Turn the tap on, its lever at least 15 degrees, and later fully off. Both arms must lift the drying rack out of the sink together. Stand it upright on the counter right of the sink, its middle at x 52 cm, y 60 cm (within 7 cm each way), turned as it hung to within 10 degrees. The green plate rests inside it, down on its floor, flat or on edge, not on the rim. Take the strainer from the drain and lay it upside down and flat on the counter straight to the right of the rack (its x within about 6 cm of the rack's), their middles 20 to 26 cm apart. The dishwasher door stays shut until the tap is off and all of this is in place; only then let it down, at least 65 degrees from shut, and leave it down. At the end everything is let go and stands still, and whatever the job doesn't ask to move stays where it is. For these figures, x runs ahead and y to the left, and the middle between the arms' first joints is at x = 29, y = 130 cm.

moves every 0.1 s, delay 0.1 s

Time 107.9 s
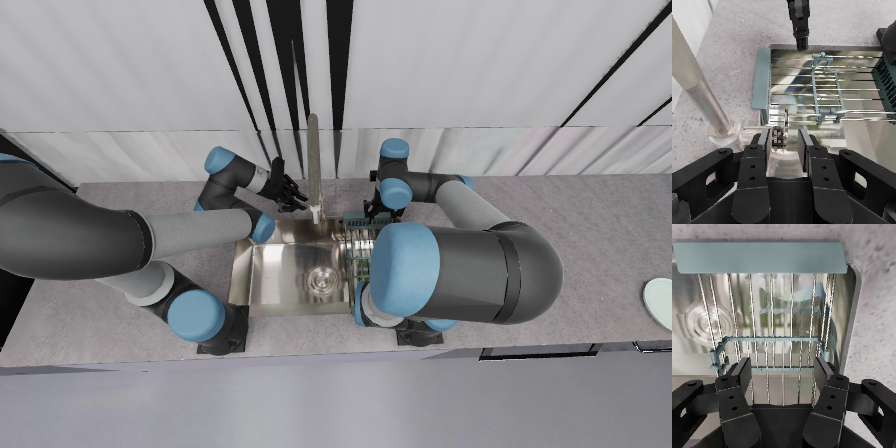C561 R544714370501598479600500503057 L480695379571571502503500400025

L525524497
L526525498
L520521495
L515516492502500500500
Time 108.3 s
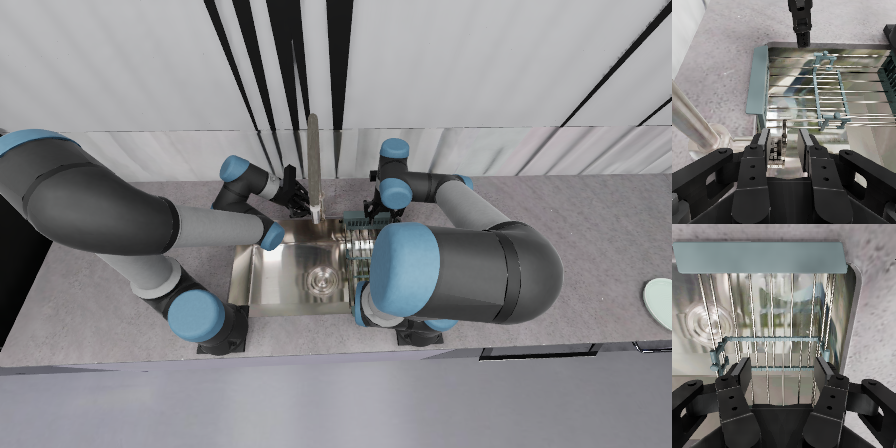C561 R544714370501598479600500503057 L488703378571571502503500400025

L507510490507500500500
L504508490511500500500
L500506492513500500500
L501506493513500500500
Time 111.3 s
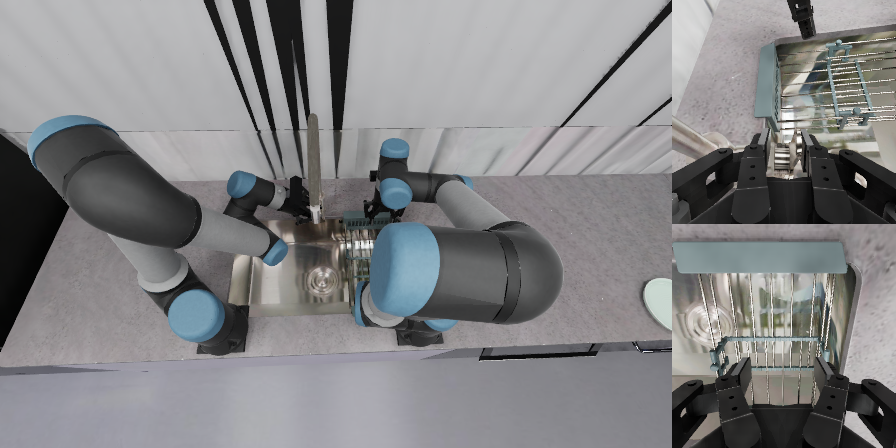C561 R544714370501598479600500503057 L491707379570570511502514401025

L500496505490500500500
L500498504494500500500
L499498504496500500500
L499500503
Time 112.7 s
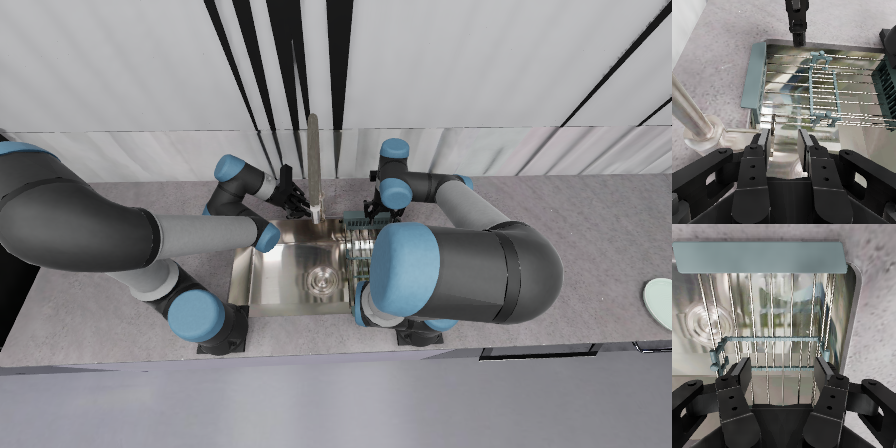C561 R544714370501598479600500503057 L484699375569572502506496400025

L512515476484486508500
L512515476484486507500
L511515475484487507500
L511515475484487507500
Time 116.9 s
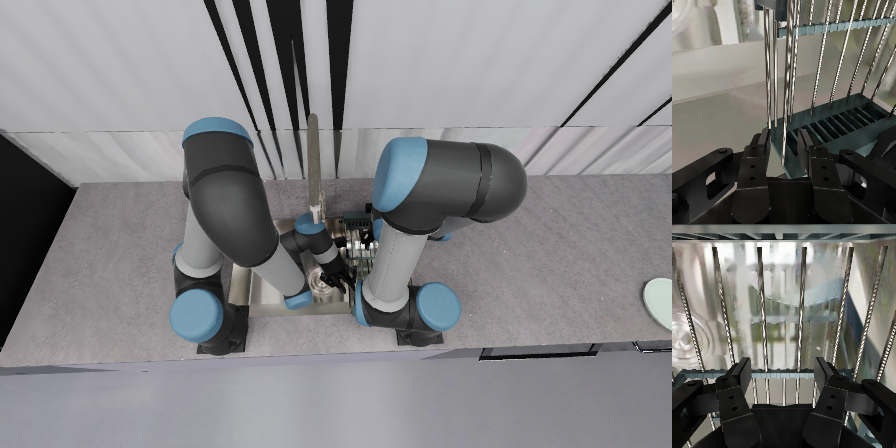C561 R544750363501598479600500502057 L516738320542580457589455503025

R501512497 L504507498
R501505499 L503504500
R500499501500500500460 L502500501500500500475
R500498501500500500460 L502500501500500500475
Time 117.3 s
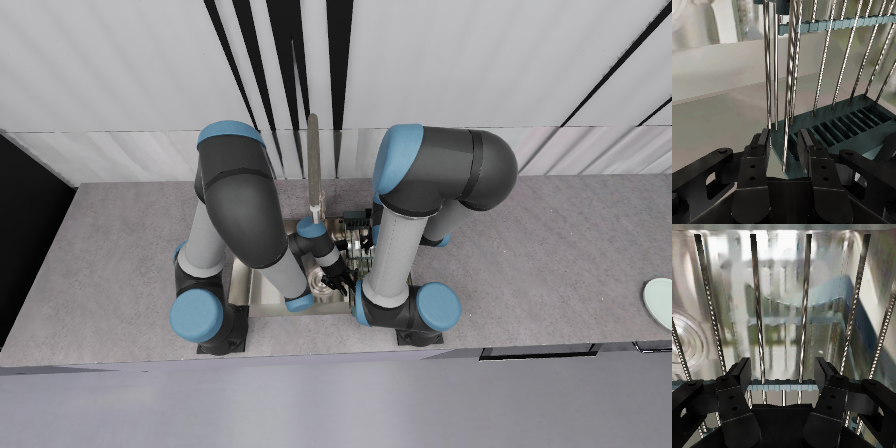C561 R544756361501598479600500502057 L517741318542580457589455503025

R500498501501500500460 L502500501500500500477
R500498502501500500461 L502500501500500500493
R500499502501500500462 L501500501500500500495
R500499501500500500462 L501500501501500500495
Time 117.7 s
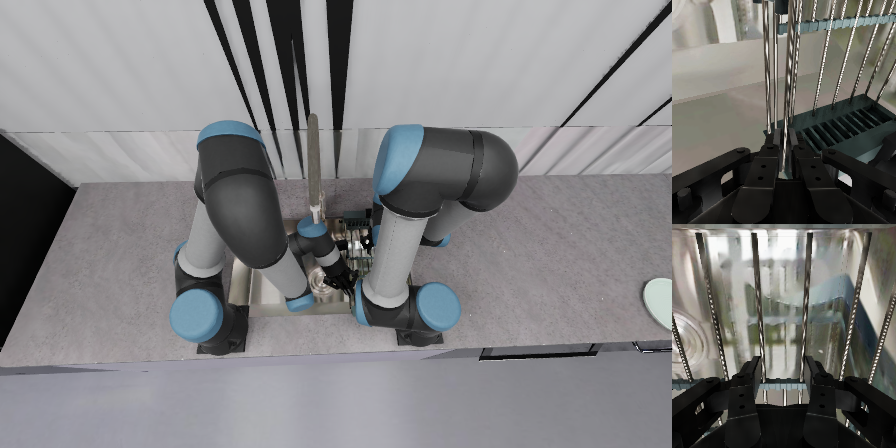C561 R545756361501598479600500502038 L517741318542580457589455503005

R500499501501500500462 L501500501501500500495
hold
hold
R495499500 L495499501
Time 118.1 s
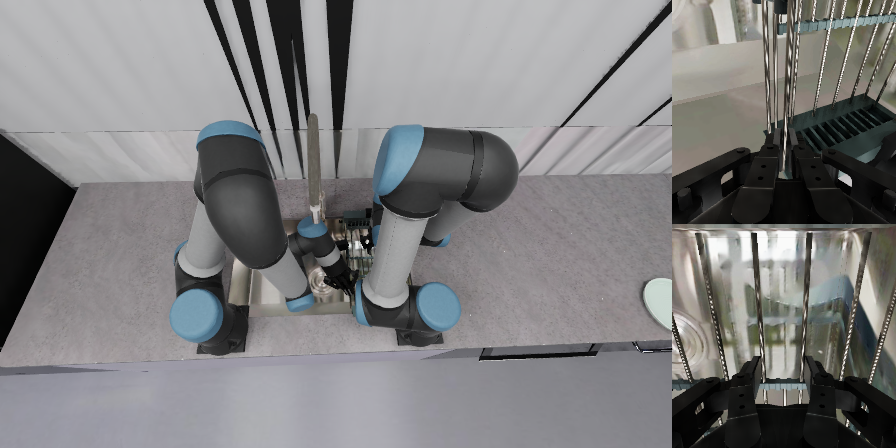C561 R545756361501598479600500502038 L517740318542580457589455502005

R491499499 L491499501
R481499498 L481499501
R475499497500501500490 L474499500500501500495
R470500496 L469498500
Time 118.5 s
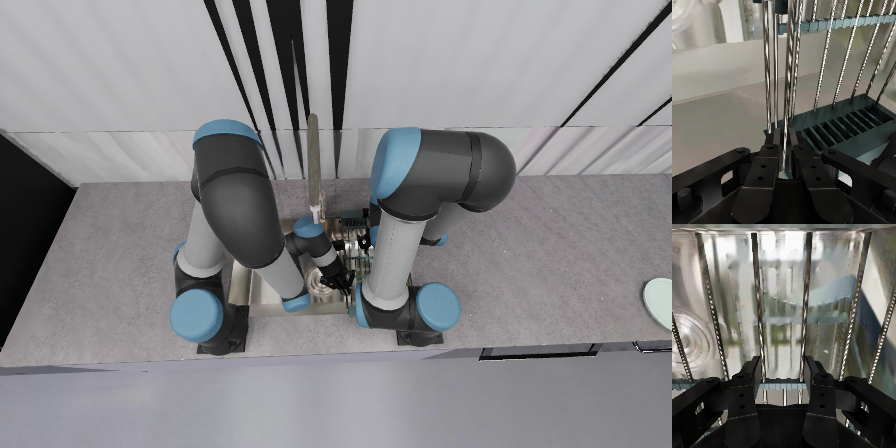C561 R540755361501598480600500502038 L513740318541580457589455502005

R470500496499502500490 L468499500500502500495
R476500497 L475498501
R482500498 L482498501
R490495498 L491493501500500497495
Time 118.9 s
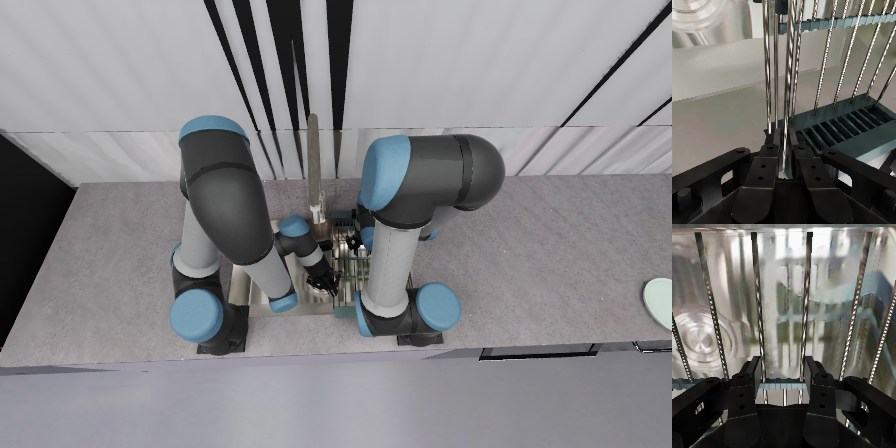C561 R531755360500598479600500500038 L503740318540580456590455500005

R494489498 L494488501501500495495
R497476499501500501490 L498476500502500493495
R498466498502500501490 L499468500503500492495
R499458499503500500490 L500461500503500491495
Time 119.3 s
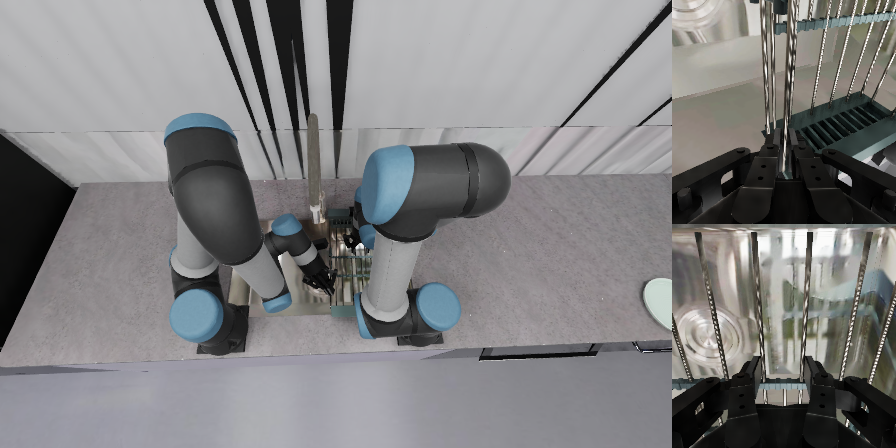C561 R529749360500598480600500500038 L501735317545578457587450500005

R499457498503500500490 L500460499503500491495
R499463498 L501465500503500492495
R500469498502500500490 L501471500502500492495
R501482501 L502483503501500493495
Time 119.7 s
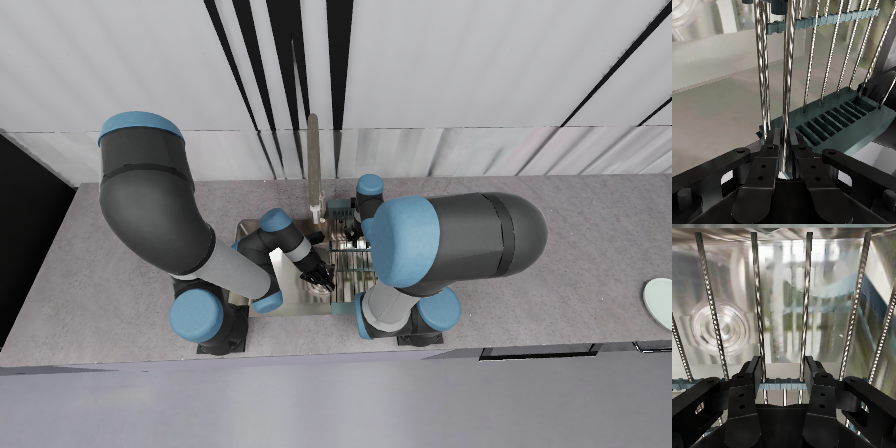C561 R529734360500599484600500500038 L501721317553575459581441497005

R500491504 L501490506501500493495
R504498517 L506496519500499494495
R509499527 L510496530500499494495
R520500538498499501490 L522496541499499495495
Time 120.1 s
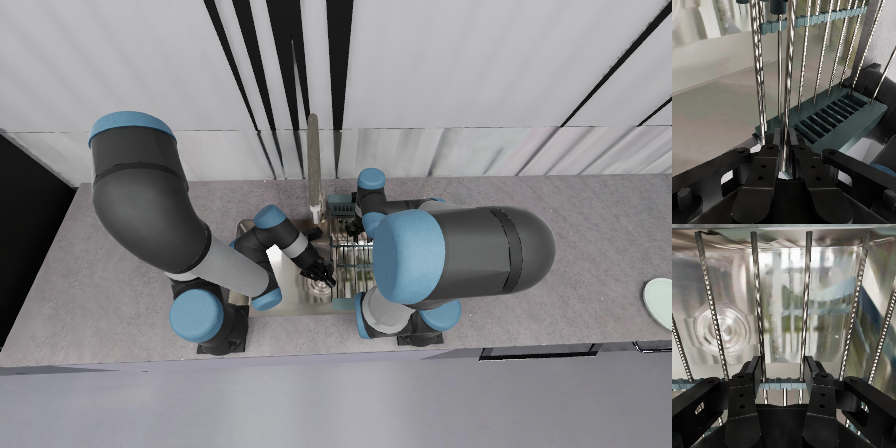C561 R530730363500599485600500500038 L502718320559570460576435497005

R526500541497499501490 L529494544499499495495
R538499535497498502490 L542493538498499497495
R545499526497498502490 L549492529498498499495
R552499512498499502490 L556494514
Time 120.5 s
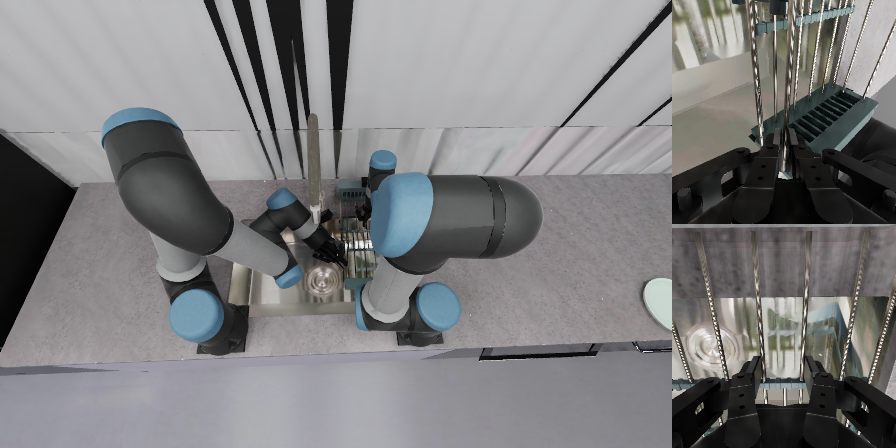C561 R541730378499598482600501502038 L514715334563566459573431499005

R554500504499500502490 L556497507500499501495
R550500498 L551500500
R545501497501500501490 L547502499502500501495
R532502497 L534503498
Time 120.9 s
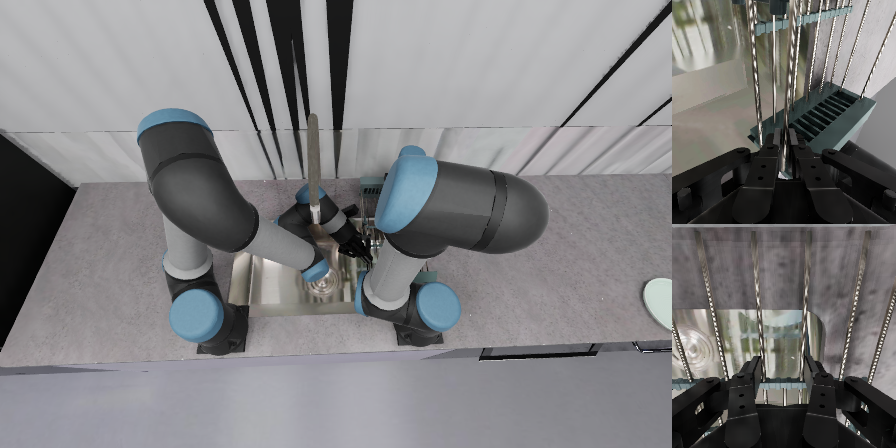C561 R560729380497598482600504502038 L533714337562567459573432500005

R524503497501500500490 L525504498
R510502498 L511502500501500500525
R504502498 L505502500501500500525
L501500500500500500525
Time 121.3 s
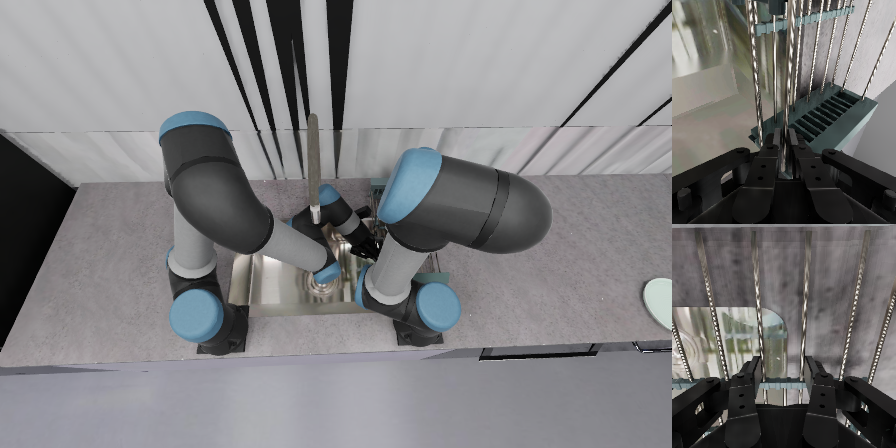C561 R568730380497598483600504502038 L541715337562568460574432499011

L501500499500500500512
hold
hold
hold
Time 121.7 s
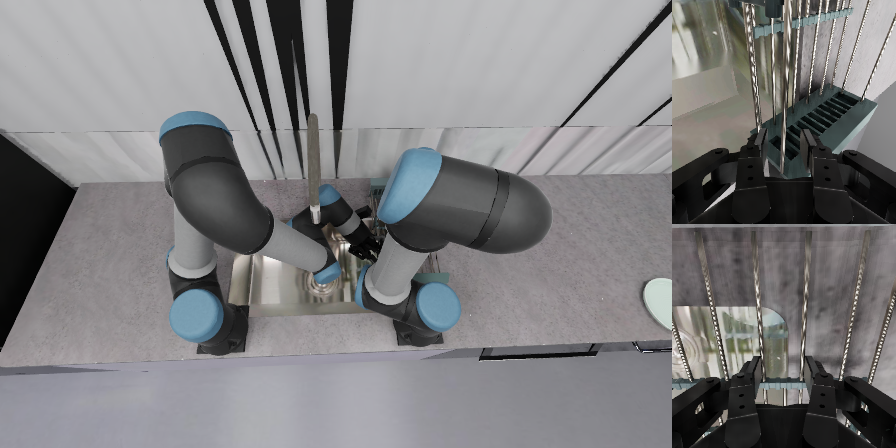C561 R568730379497598483600504502038 L541715337562568461574432499030

hold
L491493504500500499500
L483485508501501498500
R514500500 L469479509506502493518
R529500500 L461478506511504488518
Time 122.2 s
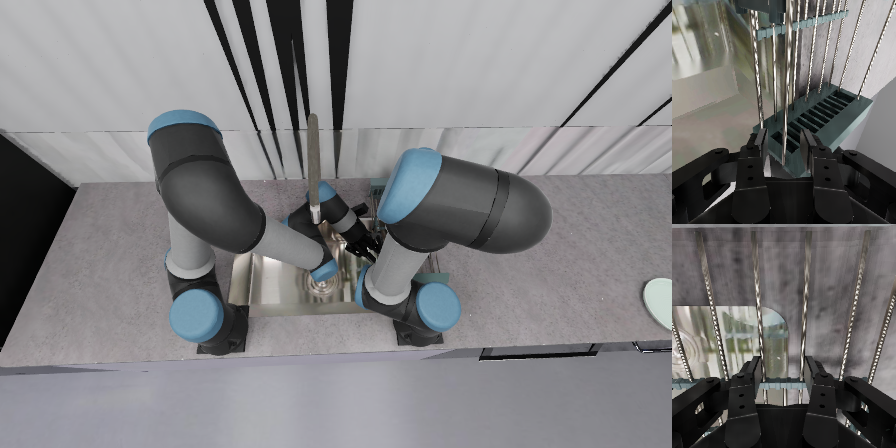C561 R568730379497598483600504502038 L538712338563567461572431498030

R549500500 L456481505514504485519
R558500501501500499490 L459483505515504484506
R565500502 L460489508514503484500
R566500503500500498490 L460491510514504484500
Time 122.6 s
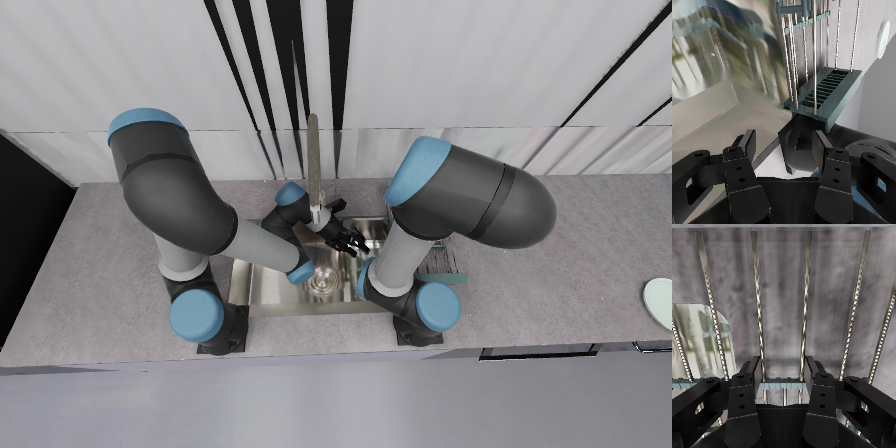C561 R585730379497598483600503502038 L523706340573561469558421481050

R567500502 L460499515513505484500
R567500502500500498490 L461505517514506484500
R566500499 L465516520513506484500
R566499498 L468522521512507484500
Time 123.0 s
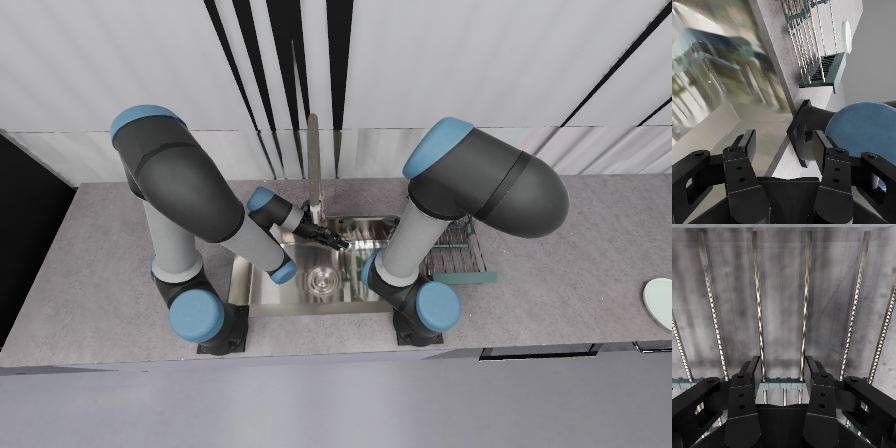C561 R609731380499598483600502502038 L509705345583550473539415463050

R565499492500500499490 L475530521512507484500
R565499489 L480533520512506484500
R564499484 L488530515511504487500
R564499483 L492525512508503491500
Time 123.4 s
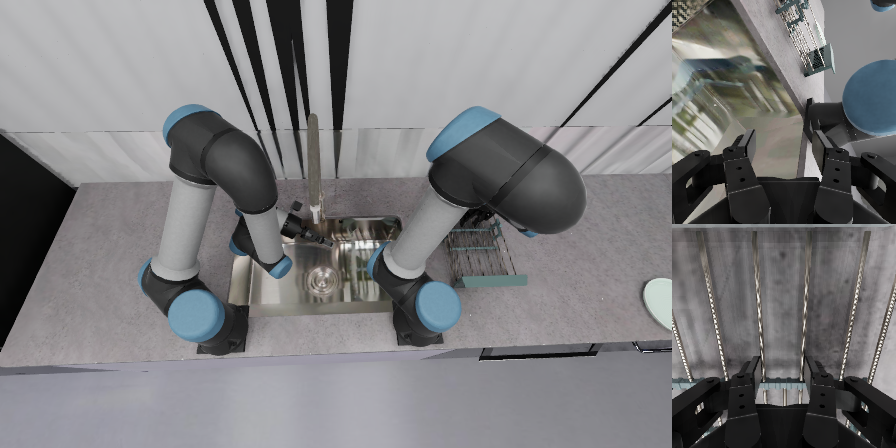C561 R632731377499599483600501502038 L500716352589536473518417448050

R563499482 L497513506505501496500
R563499483 L499506503
R558500484 L500500501
R553501486
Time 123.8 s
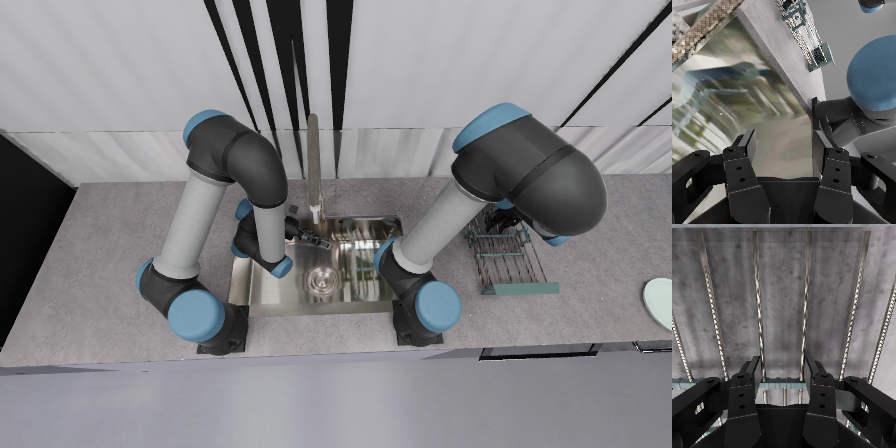C561 R654731370500599483600501502038 L498720354591533473513419443050

R537503490498500499490
R527505494496500499490
R512504497497500499518
R507501499499500500518
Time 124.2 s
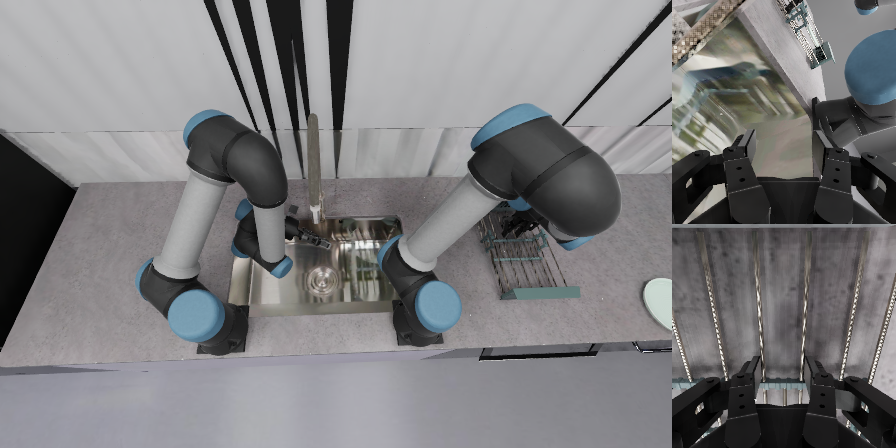C561 R667732367500598480600500502038 L498721354591533473513419443050

R502499500500500500518
R502499500500500500511
hold
hold
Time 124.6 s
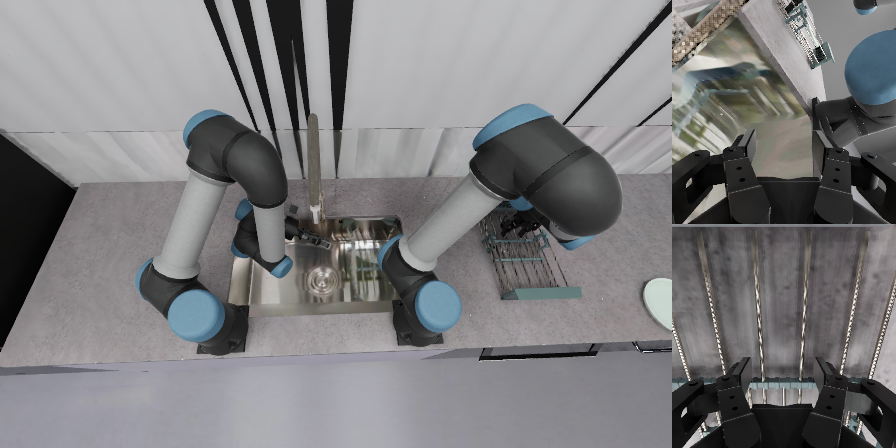C561 R668733367500598480600500502056 L498721354591533473513419443050

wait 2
R501489503 L502511502503501498500
R500478505 L505523503507501496500
R500460509 L507539504512502494500
R500449511 L508546503514502494500
R505441510 L507551501516502496500
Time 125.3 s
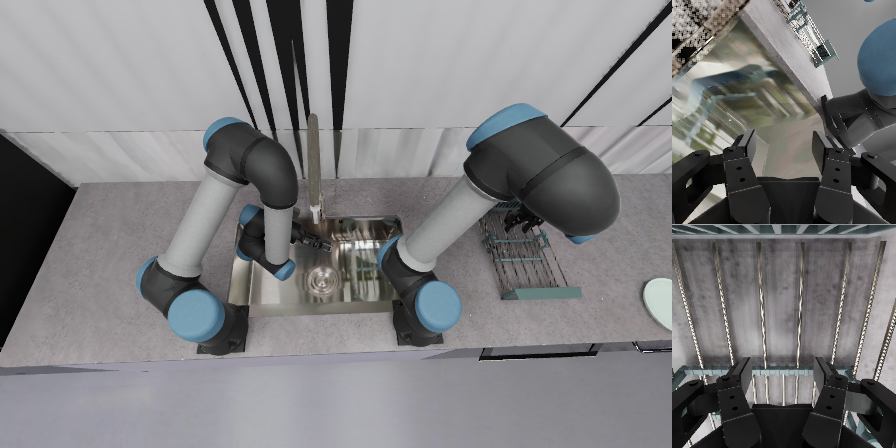C561 R668723369500598480600501502056 L500730355592531475508425434050

R510441507500501498500 L506551498516502499500
R527460491501504495495 L505551496516503501500
R541479478502507493495 L505551496516504502500
R551495467502509492491 L505548496516505504500
